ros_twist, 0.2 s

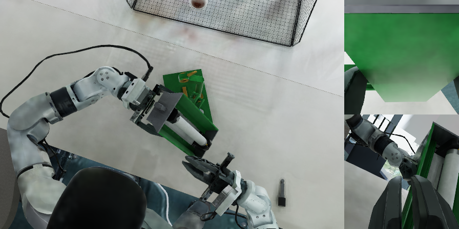R 180 -79 212, 13 94 30, 80 -28 53, 10. L 254 -21 216, -23 -97 0, -97 23 -11, 69. Camera 83 -81 889, 26 10 -96, 33 -95 -1

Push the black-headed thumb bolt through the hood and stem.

right_twist: {linear: {x: -0.027, y: -0.035, z: 0.007}, angular: {x: -0.17, y: -0.42, z: 0.43}}
right_gripper: {position: 0.009}
left_twist: {linear: {x: -0.070, y: 0.015, z: 0.038}, angular: {x: 0.53, y: -0.39, z: -0.37}}
left_gripper: {position: 0.054}
